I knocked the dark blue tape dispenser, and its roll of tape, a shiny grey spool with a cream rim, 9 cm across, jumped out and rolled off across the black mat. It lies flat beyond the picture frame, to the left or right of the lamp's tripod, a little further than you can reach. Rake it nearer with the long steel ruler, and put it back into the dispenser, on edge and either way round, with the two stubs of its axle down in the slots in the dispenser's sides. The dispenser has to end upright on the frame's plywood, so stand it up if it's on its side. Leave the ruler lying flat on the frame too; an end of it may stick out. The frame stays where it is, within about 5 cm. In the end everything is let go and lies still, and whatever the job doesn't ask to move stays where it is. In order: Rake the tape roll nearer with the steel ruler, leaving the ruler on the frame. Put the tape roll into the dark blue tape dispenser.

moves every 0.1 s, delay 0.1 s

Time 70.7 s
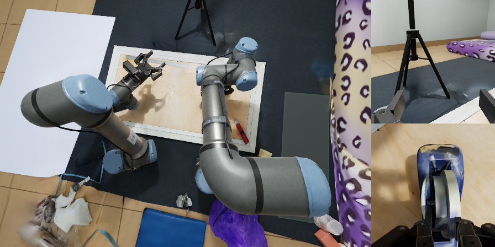C581 R523705322473593473430500571025 L451670363571507570570500429087

hold
R499500499
hold
R498500499
R499500499
R499501499
R500500500
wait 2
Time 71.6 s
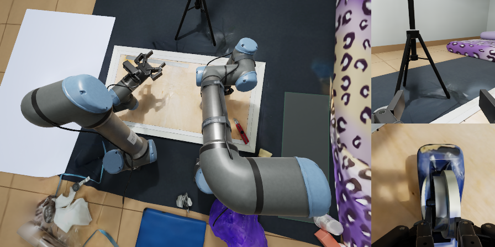C581 R523706322473593473430500571025 L451670363571507570570500429087

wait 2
R500500500500500500523
R500500500500500500523
R500500500500500500523
R500500500500500500516
R502492503
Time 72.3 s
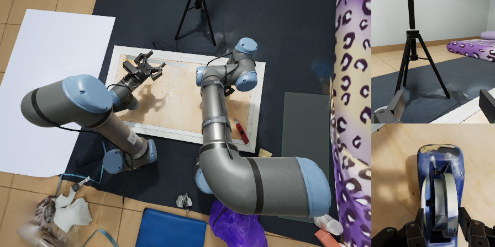C581 R523706322473593473430500571046 L451670363571507570570500429087

R505483505
R508474508
R509471508
R511464511
R512458512
